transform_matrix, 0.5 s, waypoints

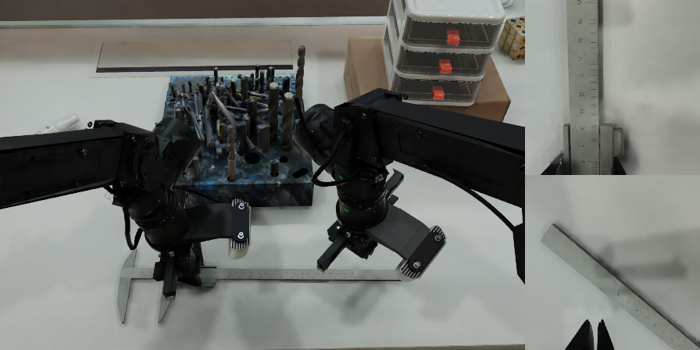R 326 -149 47, 3 -15 -99, -70 71 -13, 5. L 325 78 14, -3 -30 -95, -100 5 1, 29. Camera -124 13 718, 66 -4 -75, -5 -100 1
right matrix: -0.717 -0.697 0.027 0.326 -0.692 0.707 -0.149 -0.149 0.084 -0.125 -0.989 0.047; gripper: 0.005
left matrix: -0.046 -0.999 -0.026 0.325 -0.954 0.052 -0.296 0.078 0.297 0.011 -0.955 0.014; gripper: 0.029

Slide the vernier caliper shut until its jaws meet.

right matrix: -0.715 -0.699 0.008 0.317 -0.687 0.701 -0.188 -0.155 0.125 -0.140 -0.982 0.010
left matrix: -0.045 -0.999 -0.026 0.325 -0.953 0.051 -0.298 0.078 0.298 0.011 -0.954 0.014; gripper: 0.018
